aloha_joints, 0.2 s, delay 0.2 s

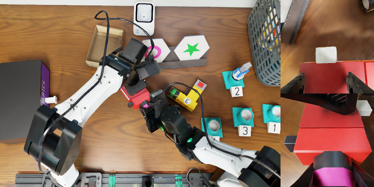R joints 45 82 21 28 2 18, 257 -2 85, 62 56 -54, 54 -81 -22, 37. L joints -30 105 79 -46 6 30, 343 31 114, 21 -24 -95, -87 -48 -7, 46. Camera 26 34 900, 33 -2 -94, 0 -100 2
[-0.528, 1.825, 1.371, -0.803, 0.113, 0.524, 0.47, 0.777, 1.429, 0.370, 0.484, 0.037, 0.311, 0.38]

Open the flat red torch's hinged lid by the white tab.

[-0.523, 1.985, 1.506, -0.900, 0.120, 0.495, 0.46, 0.937, 1.753, 0.310, 0.885, 0.350, 0.240, 0.00]
